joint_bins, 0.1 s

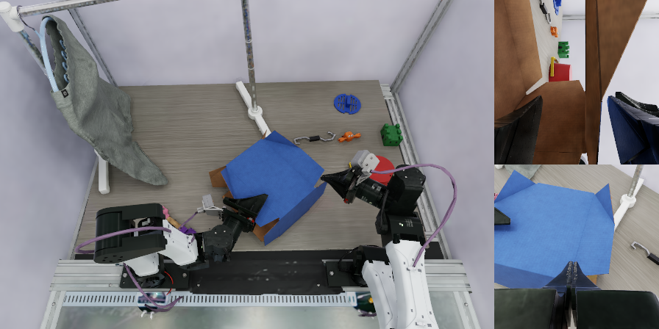R joints -7 31 28 -13 -59 -15, 209 -186 223, 59 79 -13, 80 -59 4, 0. L joints -78 90 13 71 -52 -92, 178 -8 134, 89 -44 -7, 4 -8 100, 70. Camera -175 17 950, 51 1 -86, -1 -100 -2

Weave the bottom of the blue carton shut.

127 128 128 128 127 128 1 128 126 128 125 128 127 83
